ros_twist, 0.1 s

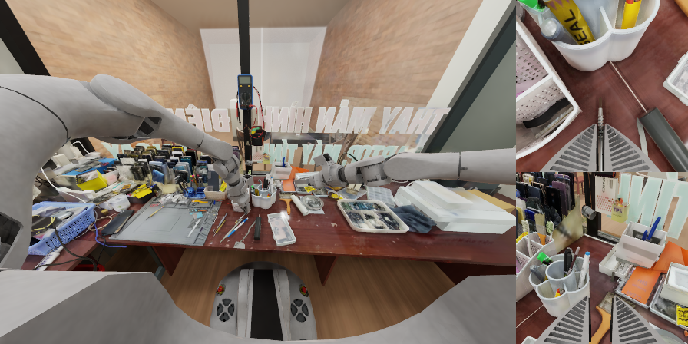R 381 -183 207, 69 42 -58, 52 -85 0, 26. L 330 88 44, 22 -17 -96, -62 -78 0, 6. Base. Camera -235 25 618, 86 0 -50, 0 -100 0

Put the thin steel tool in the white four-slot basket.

right_twist: {linear: {x: 0.000, y: 0.000, z: 0.000}, angular: {x: 0.00, y: 0.00, z: 0.00}}
right_gripper: {position: 0.026}
left_twist: {linear: {x: 0.000, y: 0.000, z: 0.000}, angular: {x: 0.00, y: 0.00, z: 0.00}}
left_gripper: {position: 0.002}
cmd_vel: {linear: {x: 0.000, y: 0.000}, angular: {z: 0.00}}
